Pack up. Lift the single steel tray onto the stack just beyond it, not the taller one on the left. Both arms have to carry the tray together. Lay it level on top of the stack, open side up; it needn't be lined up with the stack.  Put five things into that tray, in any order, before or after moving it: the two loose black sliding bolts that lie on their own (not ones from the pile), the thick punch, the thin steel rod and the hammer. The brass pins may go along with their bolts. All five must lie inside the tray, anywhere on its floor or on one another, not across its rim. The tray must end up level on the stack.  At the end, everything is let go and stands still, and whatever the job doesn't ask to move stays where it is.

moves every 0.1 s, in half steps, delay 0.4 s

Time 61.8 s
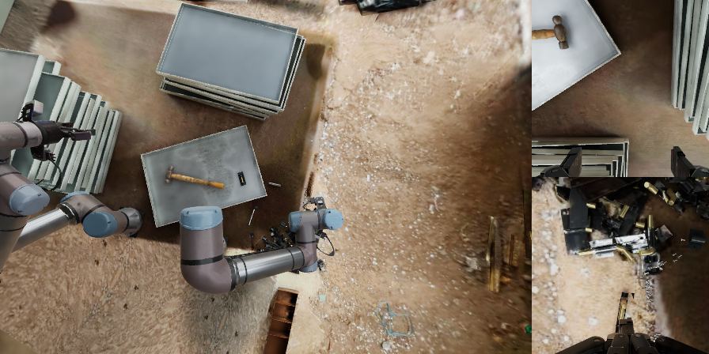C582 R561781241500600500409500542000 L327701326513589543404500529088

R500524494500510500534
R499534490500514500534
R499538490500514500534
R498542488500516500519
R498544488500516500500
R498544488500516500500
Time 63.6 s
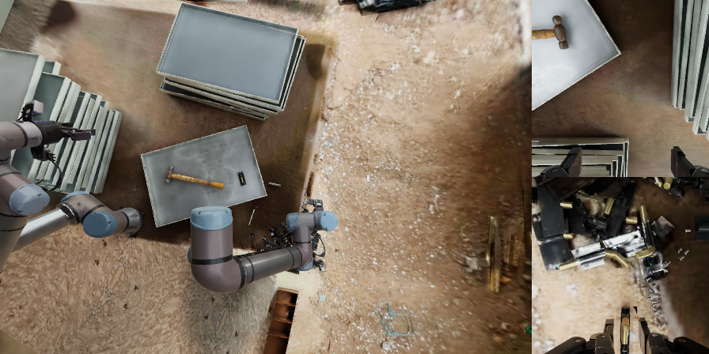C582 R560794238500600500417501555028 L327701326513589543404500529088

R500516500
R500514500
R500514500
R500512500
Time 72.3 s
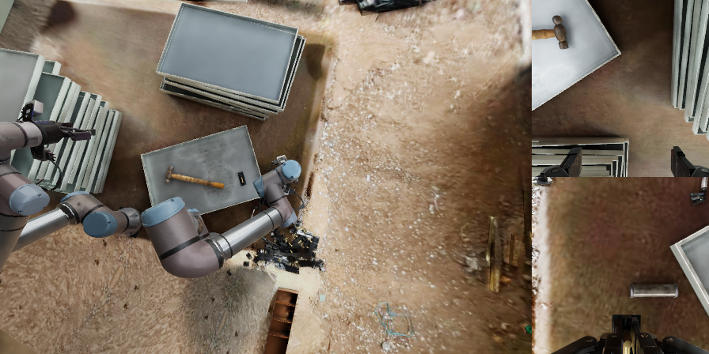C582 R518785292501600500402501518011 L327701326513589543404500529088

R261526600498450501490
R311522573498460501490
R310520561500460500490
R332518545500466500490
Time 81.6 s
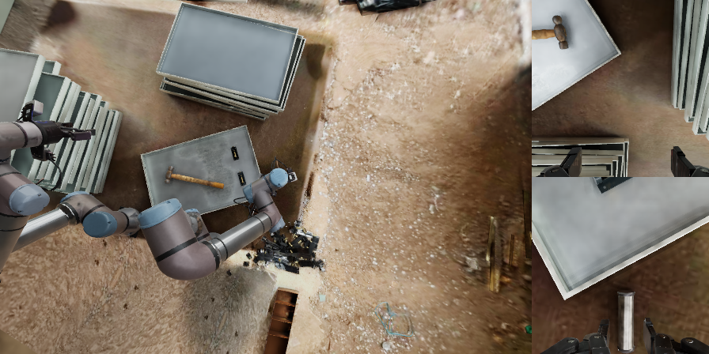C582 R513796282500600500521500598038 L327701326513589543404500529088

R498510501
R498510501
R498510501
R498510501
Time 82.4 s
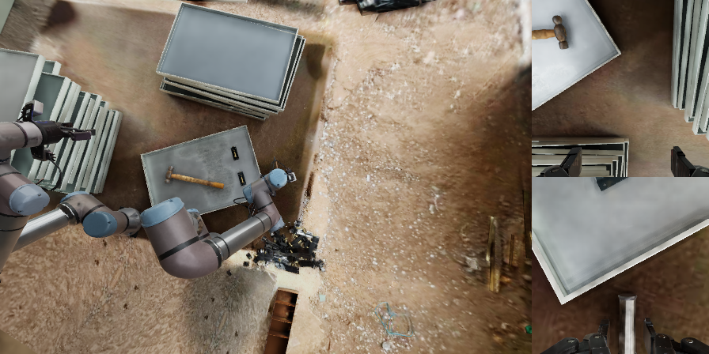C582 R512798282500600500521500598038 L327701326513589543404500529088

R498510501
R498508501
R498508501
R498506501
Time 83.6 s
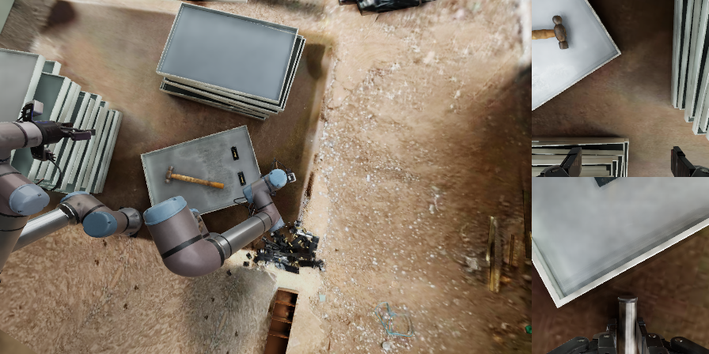C582 R512800282500600500522500598018 L327701326513589543404500529088

hold
hold
hold
hold
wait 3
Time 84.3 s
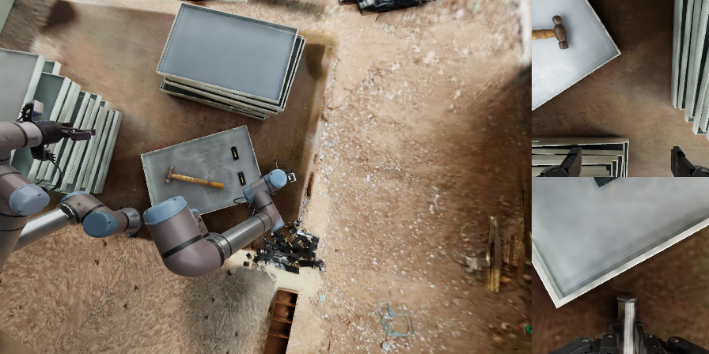C582 R512800282500600500522500598018 L327701326513589543404500529088

hold
R499494498
R499486498
R499466498
R502446499
R493412504
R482386508
R461384515
R442392521
R449420519
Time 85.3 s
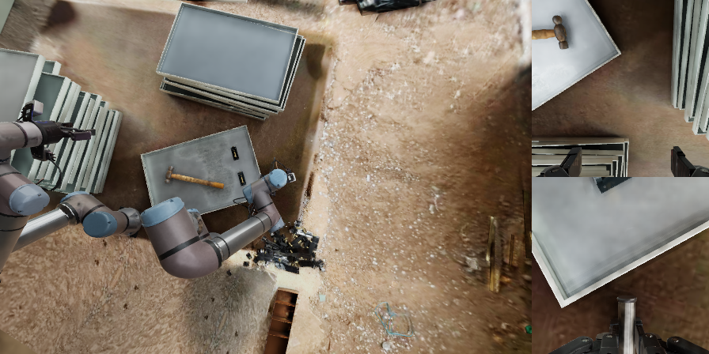C582 R512797282499600500522500598018 L327701326513589543404500529088

R463448514
R479470507
R491484503
R496490501
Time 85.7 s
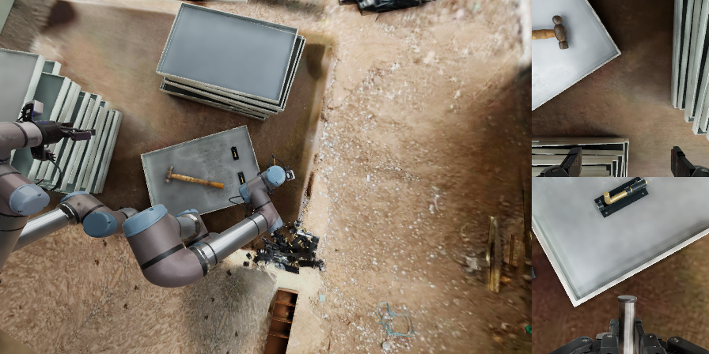C582 R507784284499600500522500598018 L327701326513589543404500529088

R499492503
R501494502
hold
hold
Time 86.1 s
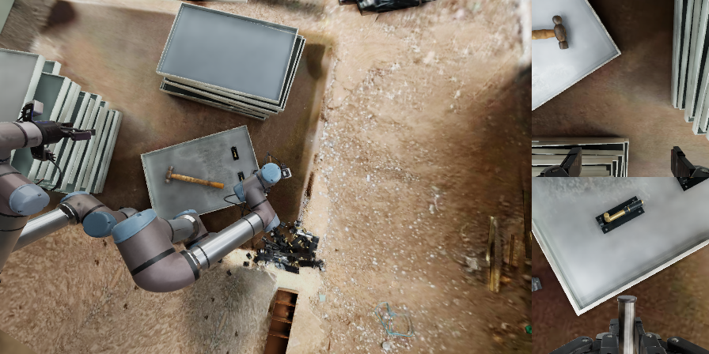C582 R504781284499600500522500598018 L327701326513589543404500529088

hold
hold
R498502501498498501490
R491504505498490501490
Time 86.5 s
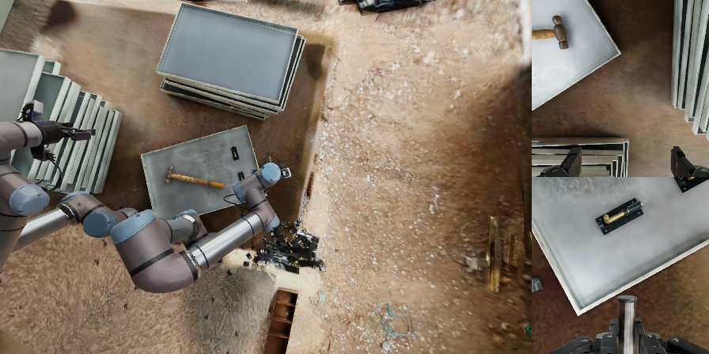C582 R504780285499600500522500598018 L327701326513589543404500529088

R483506512498480501490
R468510519500466500490
R456512527500452500490
R442516536500438500490
R429518540500424500490
R418520546499412498490
R408524547499402498490
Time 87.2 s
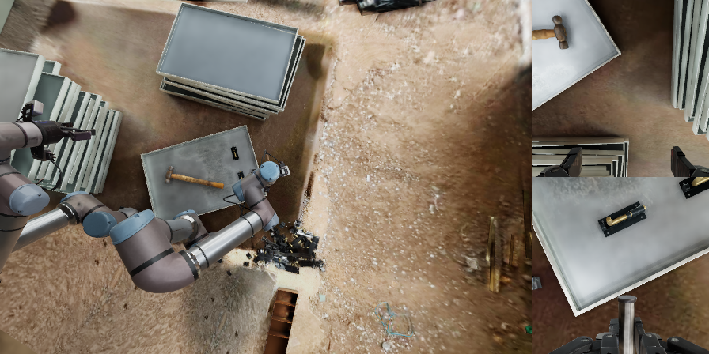C582 R502780286499600500512500599018 L327701326513589543404500529088

R398524549499394498490
R392526549500388500490
R385526547500384500490
R380526544500380500490
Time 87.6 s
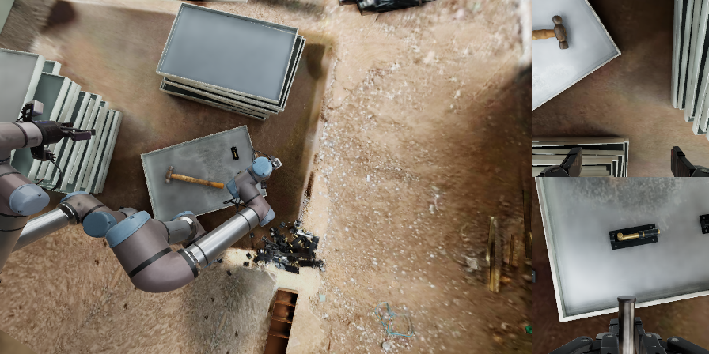C582 R493782292500600500480500598018 L327701326513589543404500529088

R378526540500380500490
R377526535500380500490
R377526530498382501490
R382526524498384501490
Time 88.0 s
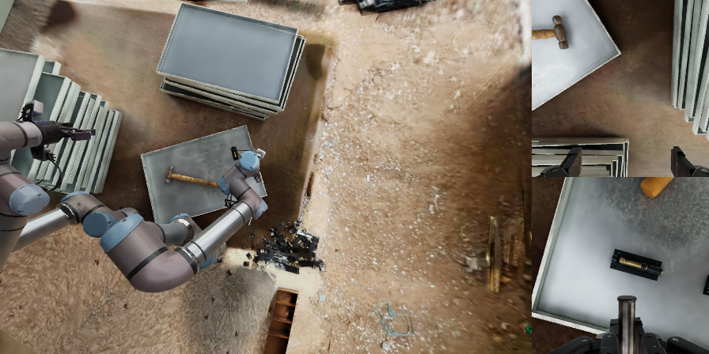C582 R480785298501600500438500578018 L327701326513589543404500529088

R386524519498390501490
R393522514500398500490
R402520509500406500490
R413518506500416500490
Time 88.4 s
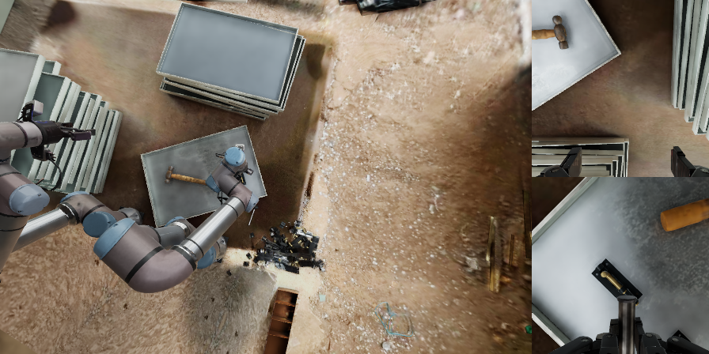C582 R465787302500600500408500538018 L327701326513589543404500529088

R425516504500428500490
R441514501500444500490
R458510499500460500490
R472508499500474500490
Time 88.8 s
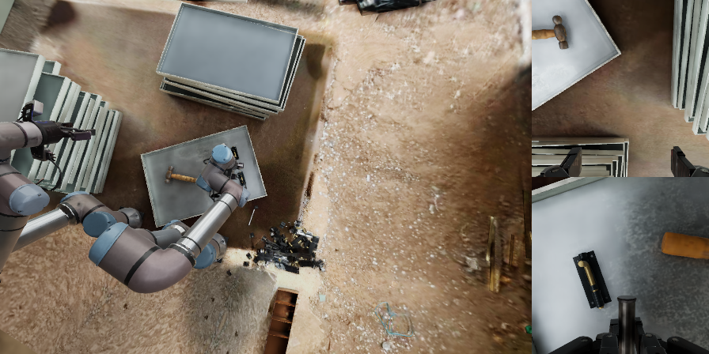C582 R453790304500600500400500497018 L327701326513589543404500529088

R483506499500486500490
R491504499500492500490
R496504499
R497504499
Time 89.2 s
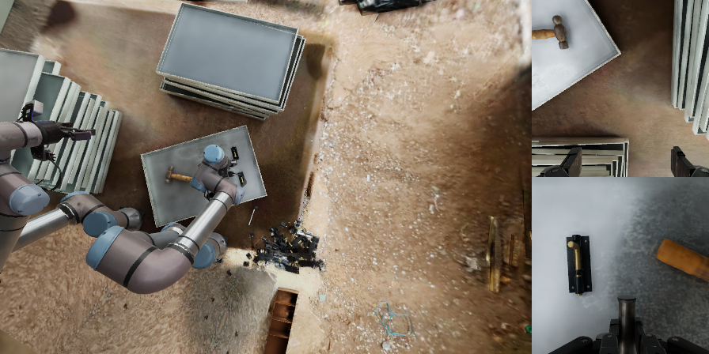C582 R446791304500600500403500475018 L327701326513589543404500529088

R499504498
hold
hold
hold
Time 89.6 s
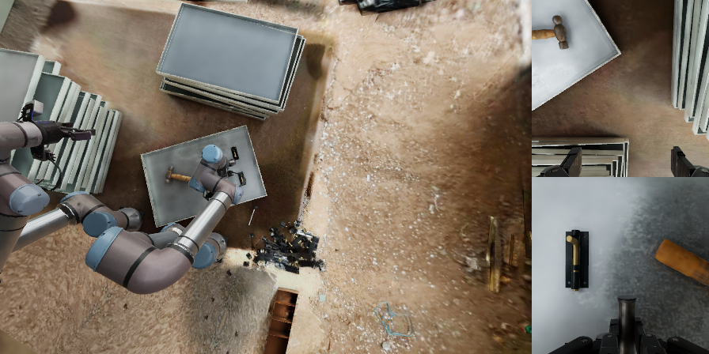C582 R445791304500600500404500472018 L327701326513589543404500529088

hold
hold
hold
R500510500
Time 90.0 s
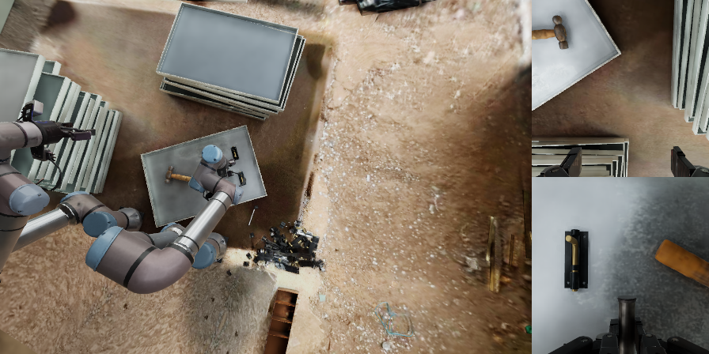C582 R445792304500600500404500471018 L327701326513589543404500529088

R500522500
R500534500
R500540500
R500538500
R500534500
R500524500500500500528
R500518500500500500528
R500510500500500500528
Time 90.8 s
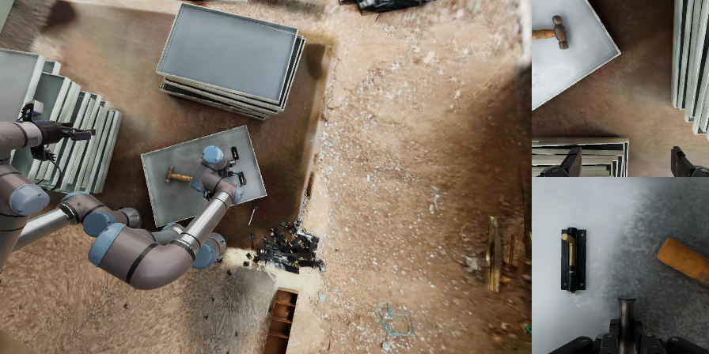C582 R445796304500600500404500471018 L327701326513589543404500529088

R500506500500500500528
R500482500500500500519
R500460500
R505422490
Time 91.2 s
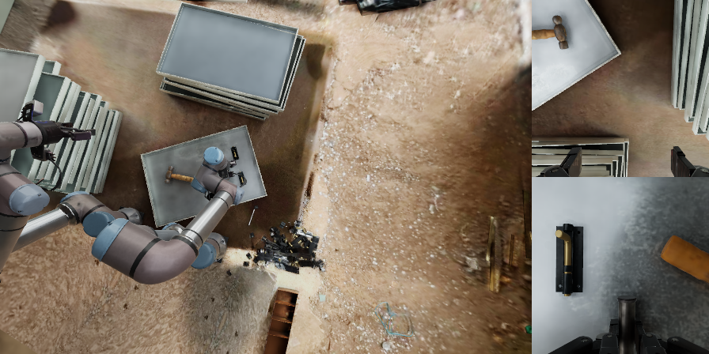C582 R445799304500600500404500471027 L327701326513589543404500529088

R511390484
R522388463
R531394448
R527422453
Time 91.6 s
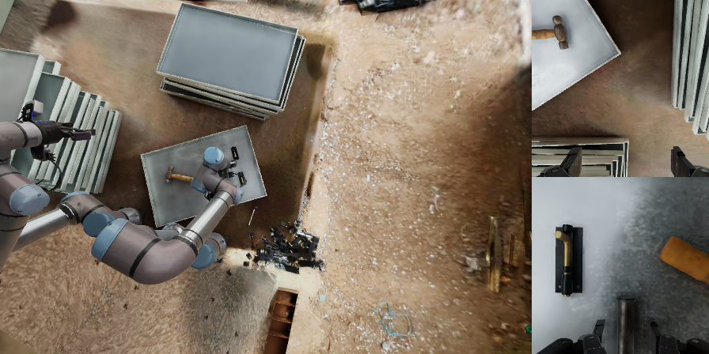C582 R445796304500600500404500472046 L327701326513589543404500529088

R520450464
R512472479
R506486487
R502494493
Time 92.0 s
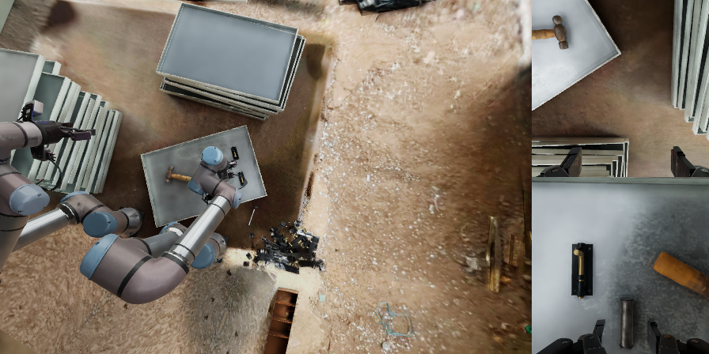C582 R448784299500600500404500472046 L327701326513589543404500529088

R501496496
hold
hold
hold
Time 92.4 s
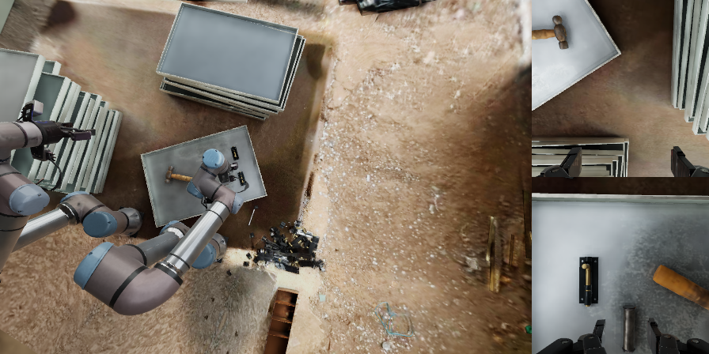C582 R449780297500600500404500472046 L327701326513589543404500529088

hold
R509502495500502500500
R532504477500510500500
R565506447500520500500
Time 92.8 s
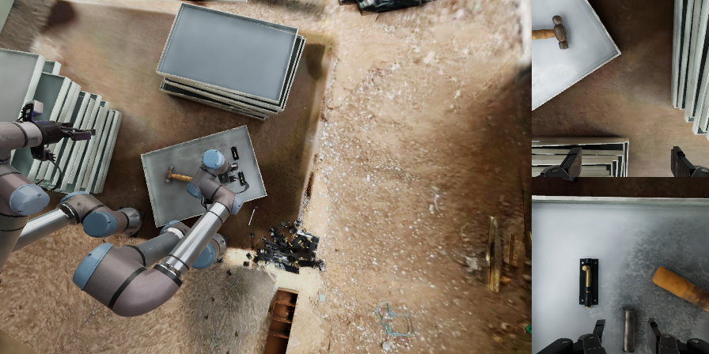C582 R449780296500600500404500471046 L327701326513589543404500529088

R599510410500530500500
R625516374500542500500
R637522341500550500500
R634530314500558500500
R623534299500562500500
R601540296500562500500
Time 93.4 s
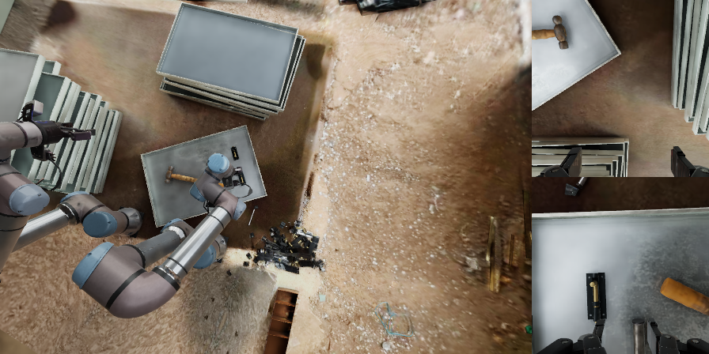C582 R458781289500600500402500480046 L327701326513589543404500529088

R579542305500560500500
R555542324499554498500
R536538355499546498500
R521530392499536498500
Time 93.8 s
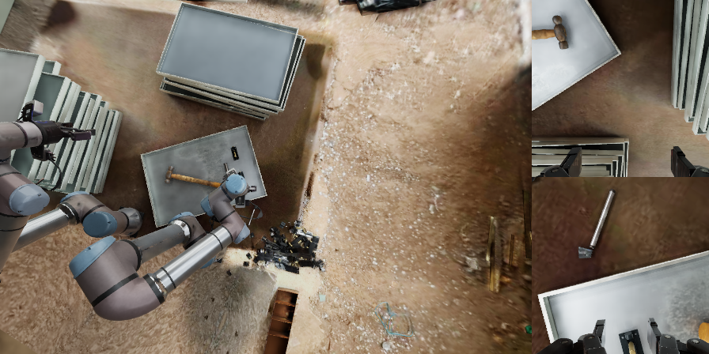C582 R474784267500600500400500504046 L327701326513589543404500529088

R511520431500524500500
R506512460500514500500
R502506480500506500500
R501502491
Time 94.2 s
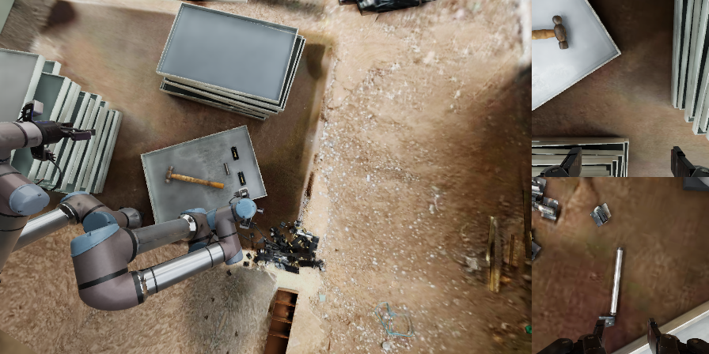C582 R481789246500600500403500526046 L327701326513589543404500529088

hold
hold
hold
hold
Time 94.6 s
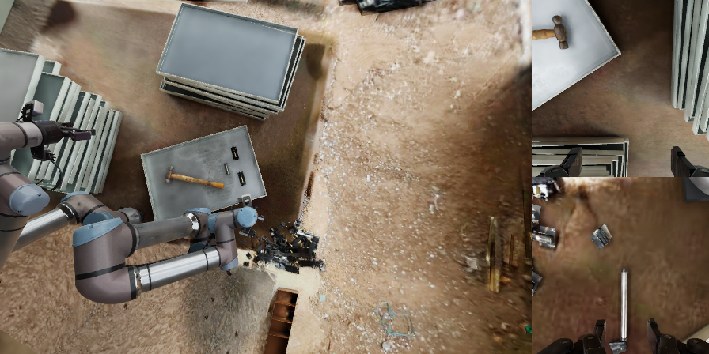C582 R481790242500600500405501531046 L327701326513589543404500529088

R500502500500500500480
R499504498500500500480
R499506498500500500480
R499506498
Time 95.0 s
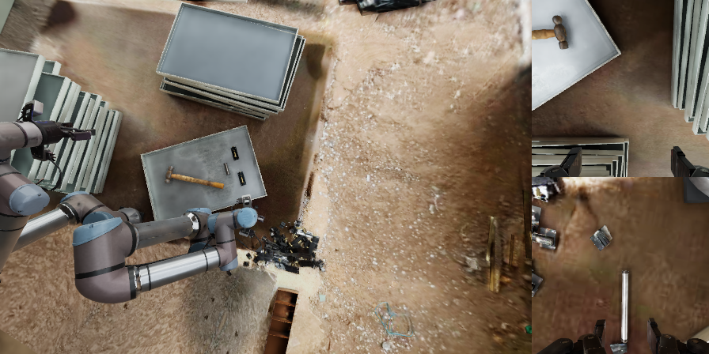C582 R481790241500600500405501531046 L327701326513589543404500529088

R499508498500500500494
R499508496
R501508496
R501508496
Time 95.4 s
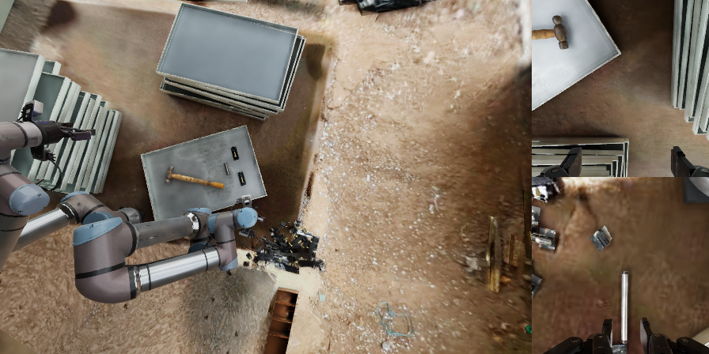C582 R481791241500600500405500531026 L327701326513589543404500529088

R501506496
R499506496
R499506496
R499506496
